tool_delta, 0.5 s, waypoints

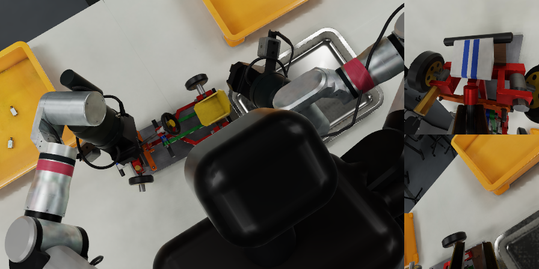R 87 1120 354, -43 70 57, 85 52 -1, 20. L -151 1162 184, 42 89 -17, -25 29 92, 8. Camera 1285, 0 98 18, 100 0 0

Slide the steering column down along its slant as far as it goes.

R500500500500500500499 L500500500479500495492
